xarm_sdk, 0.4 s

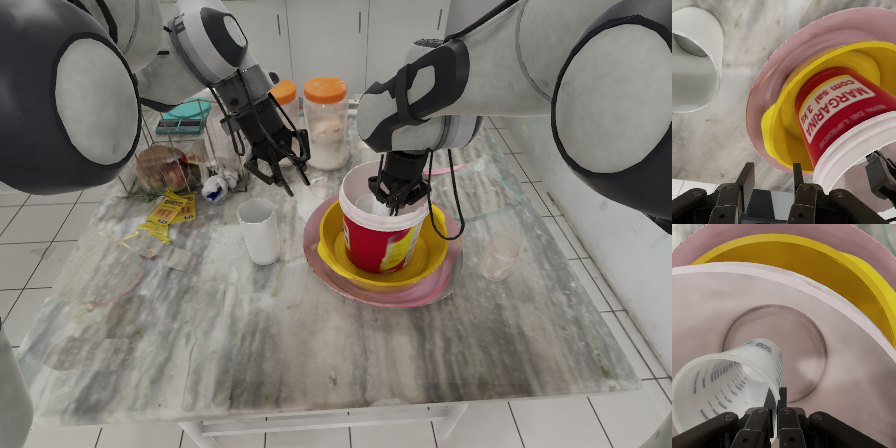R 599 -106 138, -2 7 -100, 0 -100 -7, 5. L 583 95 225, -26 -44 -86, 57 -79 23, 36. Camera -4 0 717, 70 2 -72, 2 -100 -1
right.set_servo_cartesian([599.1, -106.5, 138.1, -175.8, 0.9, 0.0])
right.set_gripper_position(44)
left.set_servo_cartesian([582.7, 94.9, 225.1, 165.3, 27.3, 29.1])
left.set_gripper_position(346)

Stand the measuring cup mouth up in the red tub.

right.set_servo_cartesian([604.4, -103.8, 130.6, -175.8, 0.1, 0.0])
right.set_gripper_position(0)
left.set_servo_cartesian([592.7, 117.8, 209.2, 171.0, 13.0, 15.8])
left.set_gripper_position(345)
